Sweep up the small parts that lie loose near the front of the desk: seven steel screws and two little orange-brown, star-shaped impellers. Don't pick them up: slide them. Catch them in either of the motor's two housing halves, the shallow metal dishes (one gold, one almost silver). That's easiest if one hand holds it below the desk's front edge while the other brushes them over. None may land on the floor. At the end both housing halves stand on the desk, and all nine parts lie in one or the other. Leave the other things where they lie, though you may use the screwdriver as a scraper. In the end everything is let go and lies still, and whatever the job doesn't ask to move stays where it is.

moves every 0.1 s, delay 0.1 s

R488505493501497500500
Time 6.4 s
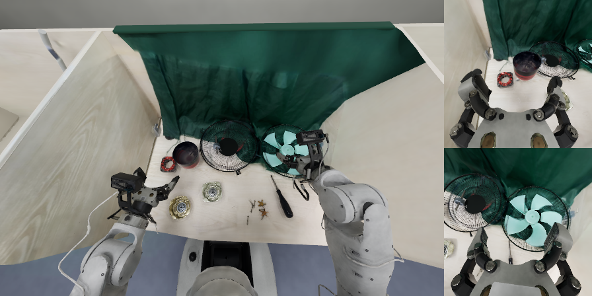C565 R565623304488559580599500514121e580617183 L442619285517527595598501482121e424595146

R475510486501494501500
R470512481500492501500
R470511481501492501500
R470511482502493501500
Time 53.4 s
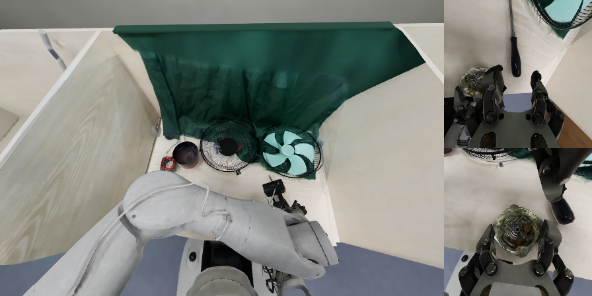C565 R542662240485548586599501517091e596585140 L560648255530589534589461523054e468570253

hold
hold
R500501499500500500523
R500501499500500500523
R500501499500500500519
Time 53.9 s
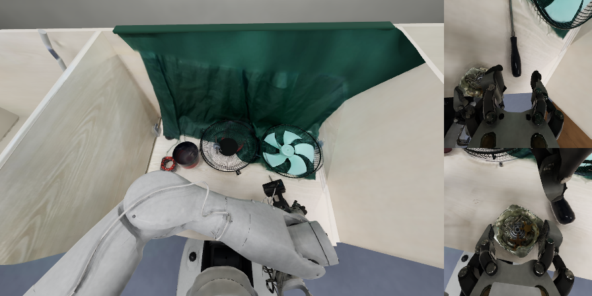C565 R542662239485548586599501517094e596585140 L560648255530589534589461523054e468570253

hold
hold
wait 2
R502490486
R504479473
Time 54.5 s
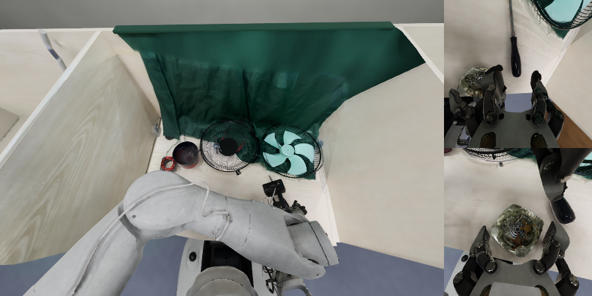C565 R543662238485548586599501517113e597584140 L560648255530589534589461523054e468570253

R504472467
R504471468
R502482481
R501493494
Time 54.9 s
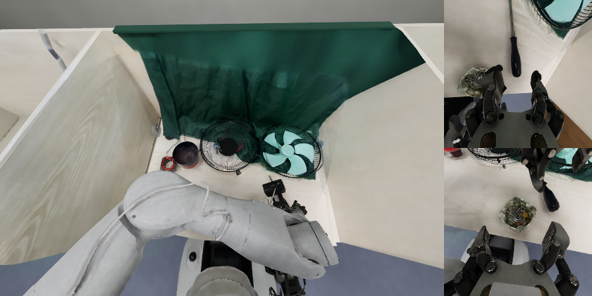C565 R544653226485549586599501517113e601572136 L560648255530589534589461523054e468570253

R501496502
R500497503
R500497503
R500497503
R500497502
R500497502
R500497502
R500497502
R500497502
R500497502
R500497502
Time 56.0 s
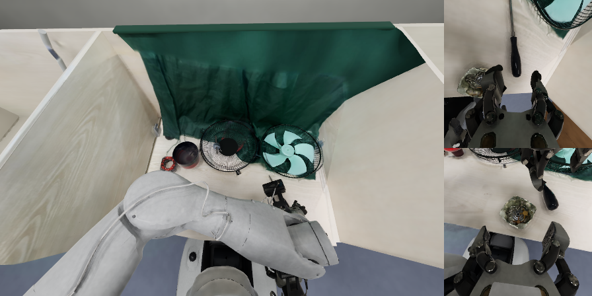C565 R544652226485549586599501517113e602570136 L560648255530589534589461523054e468570253

hold
hold
hold
hold
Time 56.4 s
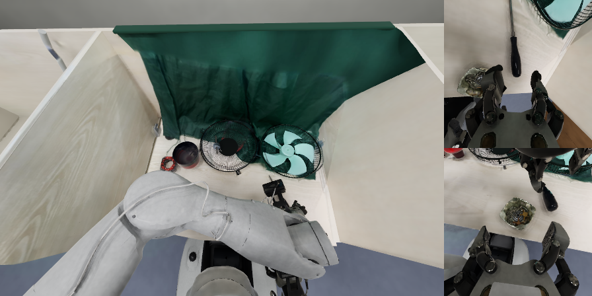C565 R544651226485548586599501517113e602570136 L560648255530589534589461523054e468570253

hold
hold
hold
hold
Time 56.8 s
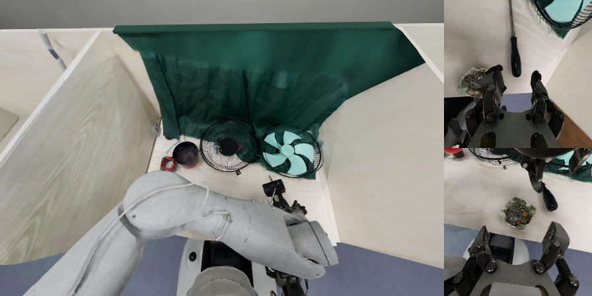C565 R544651226485548586599501517113e602570136 L560648255530589534589461523054e468570253

hold
hold
hold
hold
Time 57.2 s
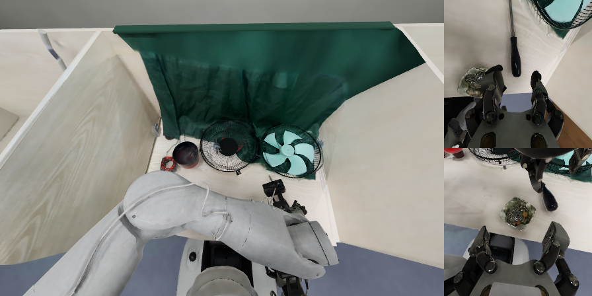C565 R544651226485548586599501517113e602570136 L560648255530589534589461523054e468570253

hold
hold
hold
hold
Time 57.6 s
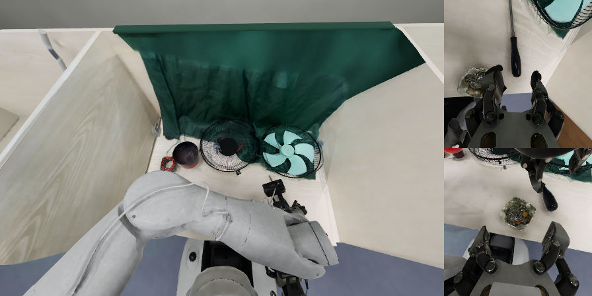C565 R544651226485548586599501517113e602570136 L560648255530589534589461523054e468570253

done
